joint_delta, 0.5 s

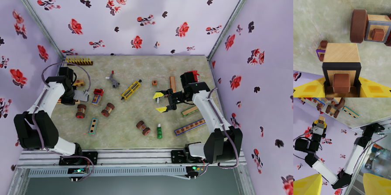R joints 9 78 64 -64 -67 75, 220 -115 236, -6 92 -38, -86 -24 -44, 48. L joints 4 89 69 -59 -14 93, 309 365 114, 16 25 -95, -98 -2 -17, 31. Camera -121 -44 912, 48 -3 -88, -2 -100 2

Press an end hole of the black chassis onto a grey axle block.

L499504503451488496469
